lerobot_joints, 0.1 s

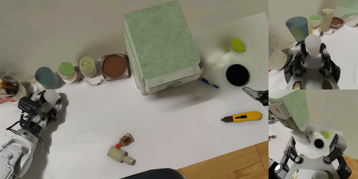R joints -111 -60 147 -117 -18 -43 54, 355 -452 235, 88 36 -30, 37 -93 -1, 120. L joints 23 -39 17 -80 19 -2 31, 516 185 45, 73 -64 -24, -66 -75 0, 45. Camera 195 -18 1213, 22 -7 -97, -29 -96 0
{"right_j1.pos": -110.7, "right_j2.pos": -60.2, "right_j3.pos": 146.7, "right_j4.pos": -117.3, "right_j5.pos": -18.3, "right_j6.pos": -43.3, "right_j7.pos": 54.4, "right_grip.pos": 100, "left_j1.pos": 23.3, "left_j2.pos": -38.7, "left_j3.pos": 17.4, "left_j4.pos": -80.1, "left_j5.pos": 19.2, "left_j6.pos": -2.3, "left_j7.pos": 31.4, "left_grip.pos": 38}

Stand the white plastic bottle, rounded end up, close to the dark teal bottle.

{"right_j1.pos": -110.7, "right_j2.pos": -60.2, "right_j3.pos": 146.7, "right_j4.pos": -117.3, "right_j5.pos": -18.3, "right_j6.pos": -43.3, "right_j7.pos": 54.4, "right_grip.pos": 100, "left_j1.pos": 23.8, "left_j2.pos": -39.3, "left_j3.pos": 17.7, "left_j4.pos": -79.1, "left_j5.pos": 19.3, "left_j6.pos": -2.4, "left_j7.pos": 31.9, "left_grip.pos": 1}
